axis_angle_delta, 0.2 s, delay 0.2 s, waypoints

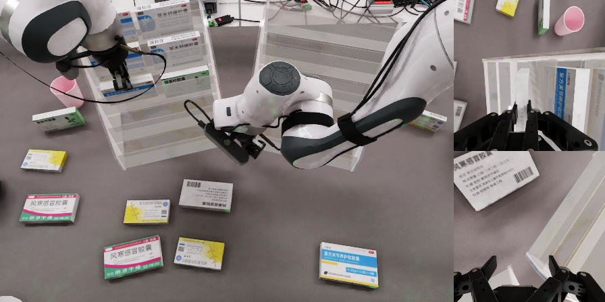R 451 16 54, 22 27 -94, 58 74 35, 88. L 522 266 224, 20 5 -98, 95 26 20, 19. Camera -23 2 799, 52 3 -86, 0 -100 -4

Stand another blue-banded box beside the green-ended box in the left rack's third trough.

right position: -0.1 0.1 -1.0; rotation: -0.22 0.96 0.15 0.6; gripper: 8.9
left position: 0.2 0.0 0.3; rotation: -0.44 -0.57 0.70 0.1; gripper: 1.8
